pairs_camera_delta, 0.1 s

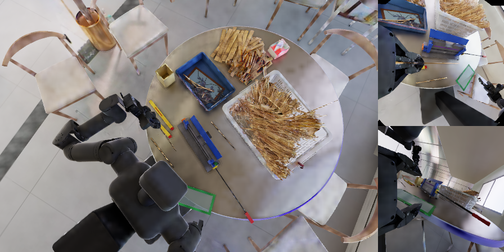R 62 560 1283, 30 -94 16, 41 28 87, 92. L -177 -1 1234, 44 45 78, -80 60 10, 5. Camera 1450, 0 -20 -98

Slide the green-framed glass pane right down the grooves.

R: position x=-22 y=-6 z=+28 rotation rx=+6.2 ry=-7.0 rz=+10.6 grip=-1 | L: position x=+0 y=+0 z=+0 rotation rx=+0.0 ry=+0.0 rz=-0.1 grip=-5
